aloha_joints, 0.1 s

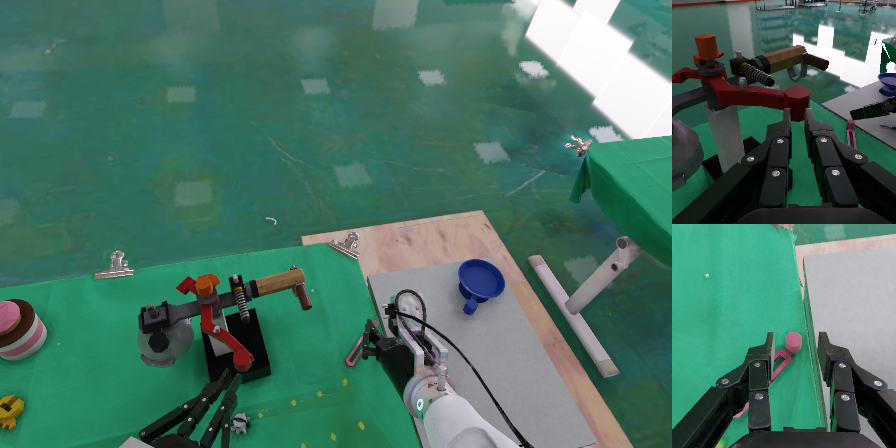R joints 33 -73 -20 79 -6 36 -56, 550 -257 59, 76 -3 -64, -8 -100 -4, 36. L joints -12 78 16 -69 29 36 60, 435 7 207, 82 -56 -12, -56 -83 0, 12. Camera 220 -48 763, 63 -19 -75, -20 -98 7
[-0.209, 1.358, 0.272, -1.212, 0.513, 0.630, 1.040, 0.12, 0.584, -1.281, -0.341, 1.376, -0.112, 0.633, -0.974, 0.38]

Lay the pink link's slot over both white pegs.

[-0.208, 1.358, 0.270, -1.213, 0.520, 0.630, 1.035, 0.11, 0.590, -1.317, -0.335, 1.359, -0.181, 0.654, -0.981, 0.38]
